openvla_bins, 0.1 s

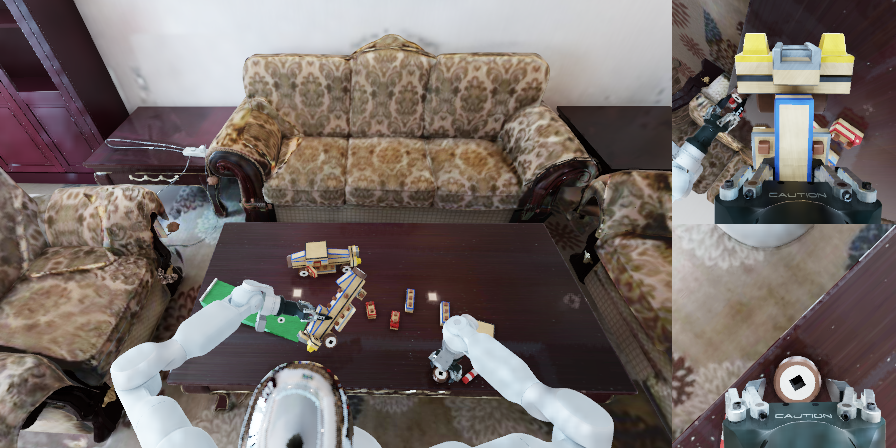R 374 532 1212, 2 71 71, -69 -50 52, 69. L -27 324 1203, 89 27 35, -30 -21 93, 31. Camera 1262, -3 -70 -71

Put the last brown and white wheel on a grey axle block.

128 128 128 128 128 128 72 128 128 128 128 128 128 0
